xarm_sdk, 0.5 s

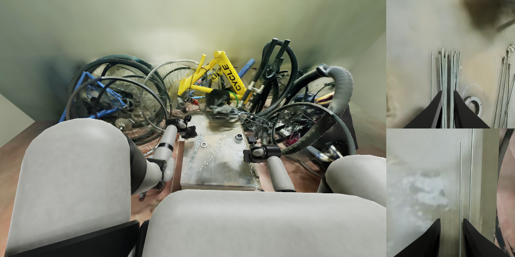R 461 -255 278, 43 2 -90, 0 -100 -2, 23. L 606 59 312, 40 -54 -74, -21 -84 49, 11. Base. Camera 66 64 935, 69 1 -72, 3 -100 0
right.set_servo_cartesian([460.8, -255.2, 277.8, -178.9, -25.2, -0.4])
right.set_gripper_position(222)
left.set_servo_cartesian([605.6, 58.7, 312.1, 146.3, -27.0, 2.8])
left.set_gripper_position(107)
base.move(0.0, 0.0, 0.0)

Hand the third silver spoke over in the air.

right.set_servo_cartesian([460.7, -257.3, 273.4, -179.1, -25.2, -0.5])
right.set_gripper_position(226)
left.set_servo_cartesian([605.6, 58.6, 311.9, 146.3, -27.0, 2.8])
